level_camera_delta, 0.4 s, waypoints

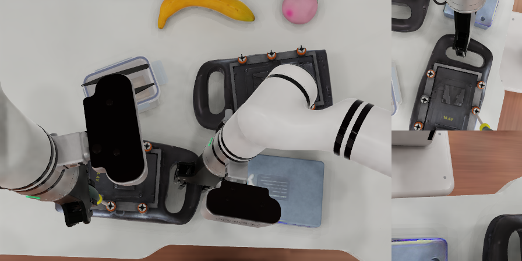R -54 757 120, -36 93 -13, -93 -34 11, 34. L -176 564 79, -3 100 -1, 18 -1 -98, 20. Camera 800, -6 96 27, 100 7 0

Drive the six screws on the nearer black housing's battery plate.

R500500500500500500466 L500511498499501500480
